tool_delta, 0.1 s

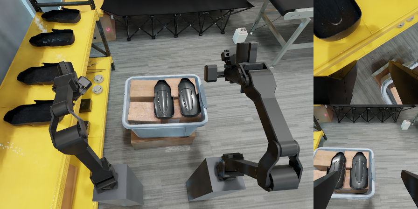R 254 550 491, -5 65 76, 100 -1 7, 86. L -421 723 474, -39 88 27, 49 -5 87, 43. Camera 860, -2 86 52, 100 3 0

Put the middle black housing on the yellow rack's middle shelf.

R500500500 L459557485491499520499
